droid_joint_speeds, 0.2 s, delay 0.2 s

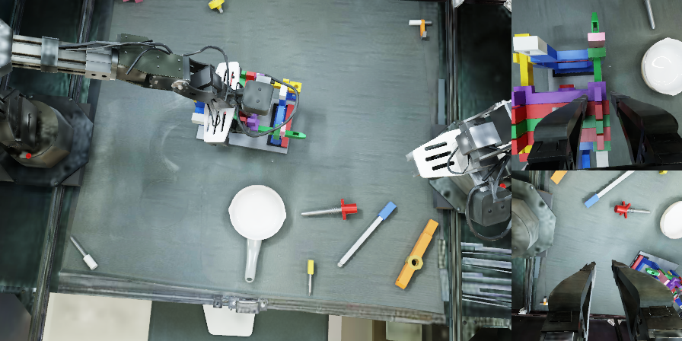R joints 20 -37 28 0 91 -89, -65 -285 265, -4 12 -99, -34 93 13, 18. L joints 6 2 21 -9 38 18, 32 25 145, -5 -49 -87, -99 10 0, 25. Camera -272 -11 1031, 23 1 -97, 7 -100 0

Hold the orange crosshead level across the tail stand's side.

[0.00, 0.00, 0.00, 0.00, 0.00, 0.00, 0.71, 0.00, 0.00, 0.01, 0.00, -0.02, 0.00, 0.59]
